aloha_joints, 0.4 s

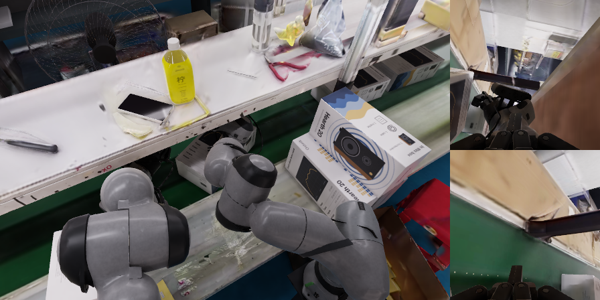R joints 53 69 -66 -104 6 168 0, 772 -433 148, 50 -70 -51, 5 -57 82, 0. L joints -43 31 30 -119 -139 103 45, 668 -44 252, 52 -85 6, 14 15 98, 1. Camera -44 119 1067, 54 -30 -79, -49 -87 0
[-0.743, 0.544, 0.523, -2.071, -2.429, 1.790, 0.779, 0.01, 0.930, 1.208, -1.149, -1.811, 0.103, 2.938, -0.001, 0.00]

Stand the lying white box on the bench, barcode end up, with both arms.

[-0.698, 0.631, 0.549, -1.991, -2.382, 1.732, 0.816, 0.01, 1.161, 1.122, -1.194, -2.140, 0.153, 3.122, 0.050, 0.00]
